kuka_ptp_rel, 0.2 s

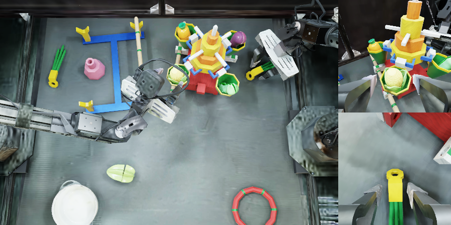R joints -66 1 45 23 47 72, 217 -296 27, -12 23 -96, 89 46 0, 37. L joints -4 15 20 88 51 -120, 139 -25 165, 75 -54 -38, -58 -82 3, 54. Camera -151 -21 908, 26 0 -97, 0 -100 0

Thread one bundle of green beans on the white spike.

R: GRIP(36.3)
L: PTP_REL {A1 -0.08, A2 0.15, A3 -0.16, A4 -0.11, A5 0.11, A6 0.03}
L: GRIP(54.5)
